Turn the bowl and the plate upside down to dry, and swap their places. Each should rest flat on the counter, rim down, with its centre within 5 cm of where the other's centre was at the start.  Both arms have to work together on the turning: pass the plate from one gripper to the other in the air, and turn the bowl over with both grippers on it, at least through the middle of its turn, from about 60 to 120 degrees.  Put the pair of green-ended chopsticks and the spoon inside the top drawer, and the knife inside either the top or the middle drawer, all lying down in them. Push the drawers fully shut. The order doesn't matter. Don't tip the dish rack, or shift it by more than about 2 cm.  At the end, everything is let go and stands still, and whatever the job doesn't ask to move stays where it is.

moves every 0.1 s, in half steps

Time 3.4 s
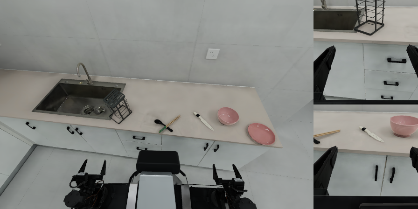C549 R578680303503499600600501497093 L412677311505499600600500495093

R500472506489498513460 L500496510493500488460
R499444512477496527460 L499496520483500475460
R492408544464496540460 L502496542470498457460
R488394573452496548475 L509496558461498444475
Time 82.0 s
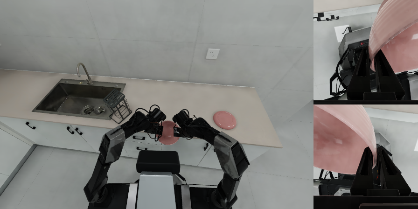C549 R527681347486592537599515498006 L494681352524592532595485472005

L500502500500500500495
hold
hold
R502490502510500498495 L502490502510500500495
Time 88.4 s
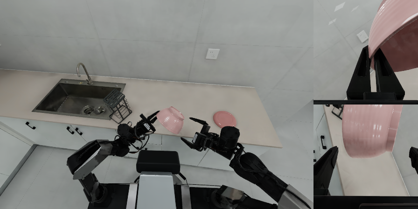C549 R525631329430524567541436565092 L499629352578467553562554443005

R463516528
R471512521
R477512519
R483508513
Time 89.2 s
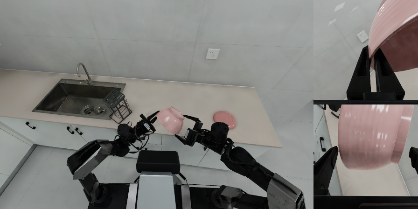C549 R520633334430524567540436566092 L499629352578467553562554443005

R496502502
R496502502
R496502500
hold
hold
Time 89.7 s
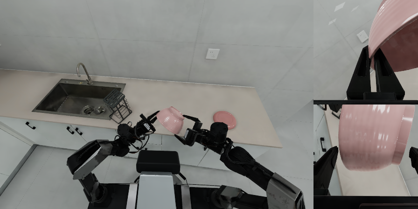C549 R520633334429525566540436566092 L499629352578467553562554443005

hold
hold
R500500500500500498460
R500500500500500498460
R500500502502500500460
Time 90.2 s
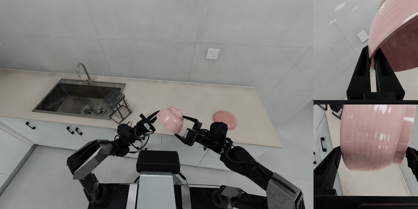C549 R519633334429525566540436566083 L499629352577466554562554444005

R502500502502500500460
R502500500500500500460
hold
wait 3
L500502500500500500530
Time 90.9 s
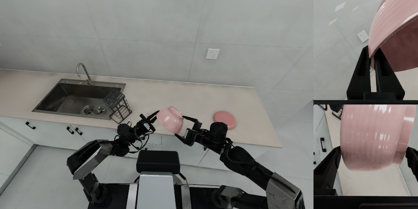C549 R519633334429525566539436566083 L499629352577466553562554444008

L500502500500500500530
L492504494498500504522
R498496502 L481508489494500508500
R498496502 L463514476491500514500
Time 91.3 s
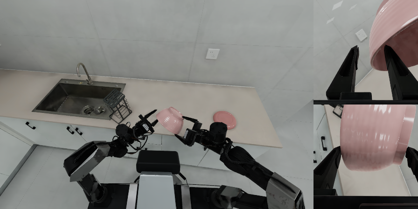C549 R519634334429526566539436567083 L498629351579469553561555442033

R500496500 L448518471489498517500
R513506523504508496490 L436522469491498514500
R526514547504514492490 L434526471493500512500
R554532585503526488490 L429534480494498508500
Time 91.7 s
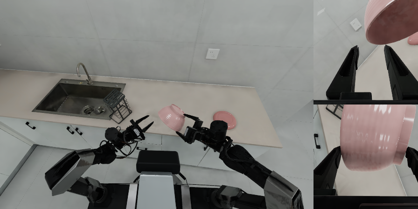C549 R523634339434525571541433562083 L486634344582481554554557438033

R574546610505534484490 L425534484496498504500
R590552616503538480490 L423536484
R598556611501538480490 L423534482
R609554601501536480490 L435530479
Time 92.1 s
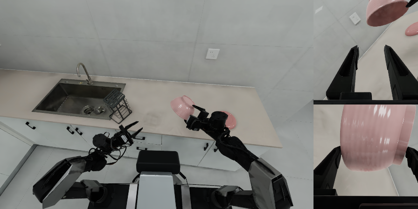C549 R539642360455529585545425549083 L472641340582483554553557438033

R617554590499536480490 L445528481
R624558580497536482490 L463520486
R628558572497534482490 L476516493
R633558559495534482490 L488508497
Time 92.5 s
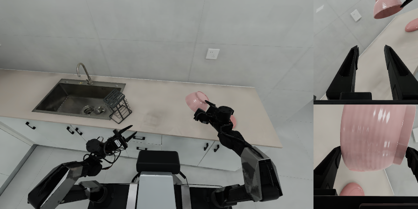C549 R559650373476532592544419539082 L466644338582483555554558438033

R637558551493534482490 L494504500
R640558539493534482490
R644558529493532484490
R645562517491532484490
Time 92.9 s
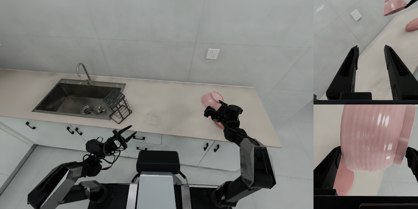C549 R588661382503536593541415532082 L466644337582483555554558438033

R645560509491532484490
R644560497489530487490
R644562487487530487490
R643562475487530487490
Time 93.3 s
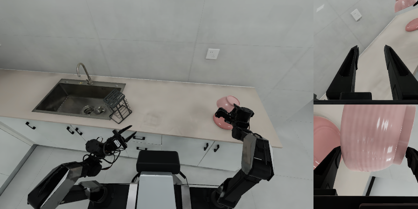C549 R612669383522539589538412529082 L466644337582483555554557438033

R641562469487530489490
R640562457487530489490
R636560449487530489490
R631562437486530491490
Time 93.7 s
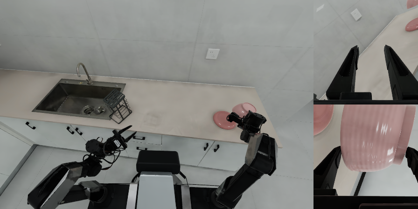C549 R638679376542542580535411528082 L466644337582483555554557438033

R627562432484528491490
R620562426486528493490
R614562422486528493490
R589570430486522495490
